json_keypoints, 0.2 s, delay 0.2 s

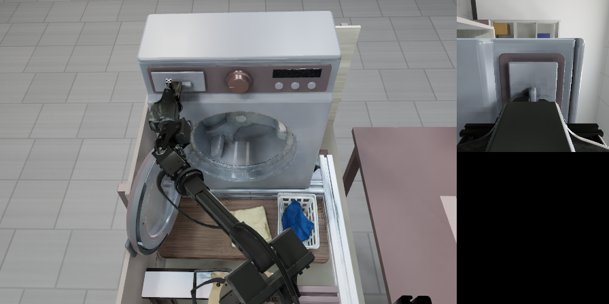R 319 136 426, 100 3 0, 0 0 100, 7. Camera -201 -3 927, 59 5 -80, 3 -100 -4
{"arm": {"points": [199.3, 132.8, 426.1, 319.2, 136.4, 412.4, 319.3, 136.4, 439.3]}}

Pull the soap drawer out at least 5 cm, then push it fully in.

{"arm": {"points": [207.0, 131.8, 424.0, 326.8, 134.3, 399.7, 327.2, 134.8, 445.9]}}
